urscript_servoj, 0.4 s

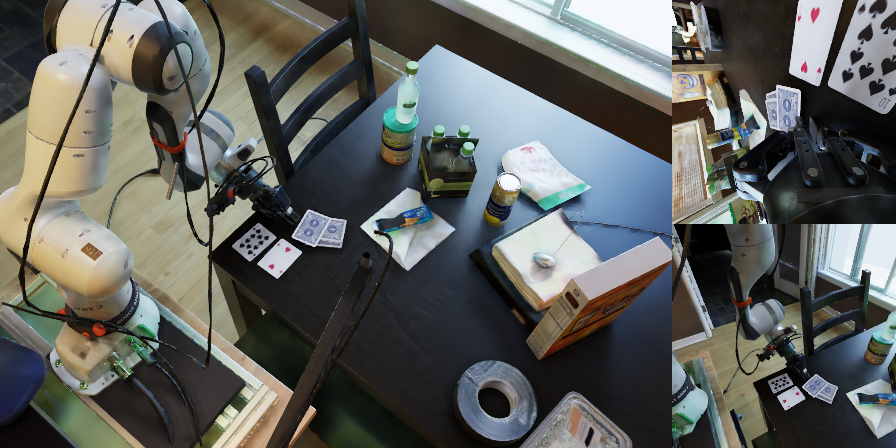R joints 4 32 7 -139 -88 120 80, 425 -93 19, 17 -80 -57, -12 56 -82, 16. Camera -122 -636 1171, 44 33 -84, 60 -80 0
servoj([0.0634, 0.5503, 0.1221, -2.4326, -1.5275, 2.0980, 1.4000])
rq_move(210)

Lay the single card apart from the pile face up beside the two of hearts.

servoj([0.0511, 0.5587, 0.1078, -2.4260, -1.5494, 2.1147, 1.3999])
